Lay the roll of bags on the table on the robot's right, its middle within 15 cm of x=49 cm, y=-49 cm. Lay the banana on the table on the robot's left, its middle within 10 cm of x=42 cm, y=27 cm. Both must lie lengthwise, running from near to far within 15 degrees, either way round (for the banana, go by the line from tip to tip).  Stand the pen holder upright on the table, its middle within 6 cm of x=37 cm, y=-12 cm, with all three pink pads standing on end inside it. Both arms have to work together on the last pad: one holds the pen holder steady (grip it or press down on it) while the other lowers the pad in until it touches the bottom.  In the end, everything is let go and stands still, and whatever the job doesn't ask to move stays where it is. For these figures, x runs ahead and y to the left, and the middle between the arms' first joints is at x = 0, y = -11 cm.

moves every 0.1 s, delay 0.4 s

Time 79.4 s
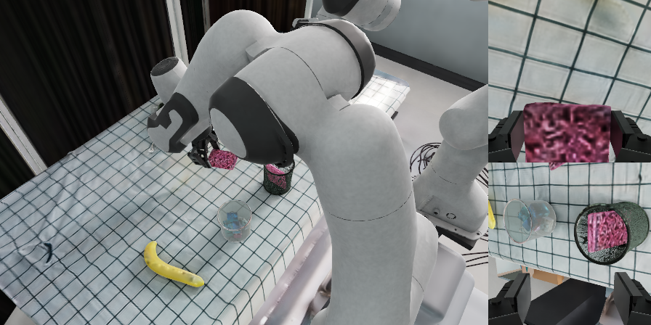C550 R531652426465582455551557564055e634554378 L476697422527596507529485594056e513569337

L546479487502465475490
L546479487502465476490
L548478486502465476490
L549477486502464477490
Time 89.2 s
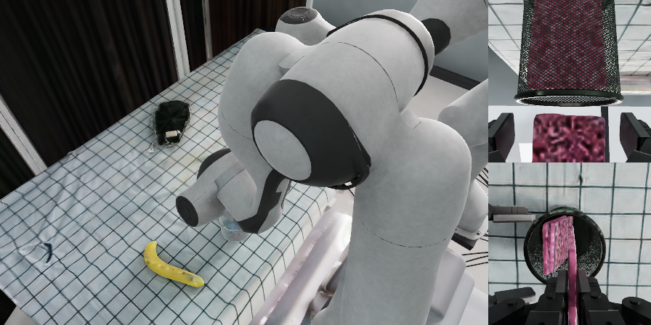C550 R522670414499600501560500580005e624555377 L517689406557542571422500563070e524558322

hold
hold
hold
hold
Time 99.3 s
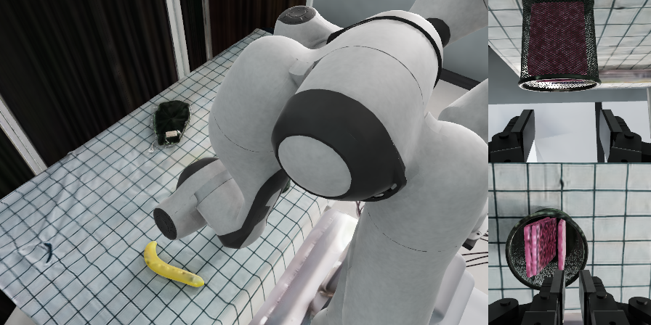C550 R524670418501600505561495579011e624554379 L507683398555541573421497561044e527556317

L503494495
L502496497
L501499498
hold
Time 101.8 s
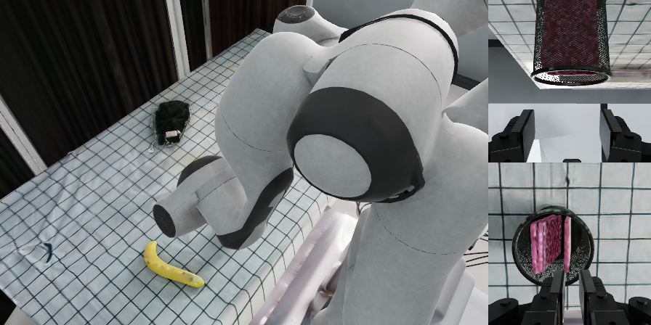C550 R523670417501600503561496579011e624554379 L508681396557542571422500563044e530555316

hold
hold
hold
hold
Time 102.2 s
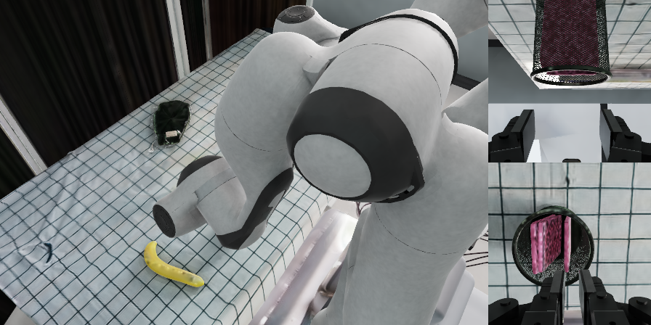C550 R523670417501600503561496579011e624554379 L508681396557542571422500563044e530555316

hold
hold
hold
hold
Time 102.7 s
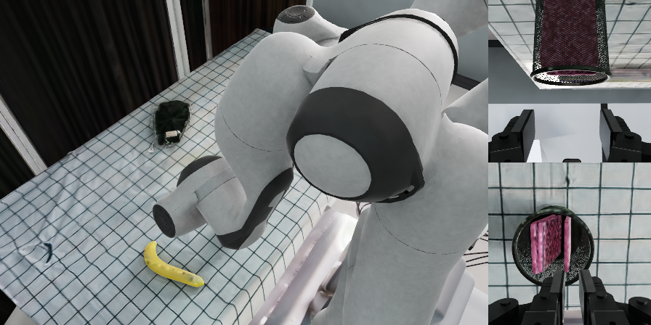C550 R523670417501600503561496579011e624554379 L508681396557542571422499563044e530555316

done
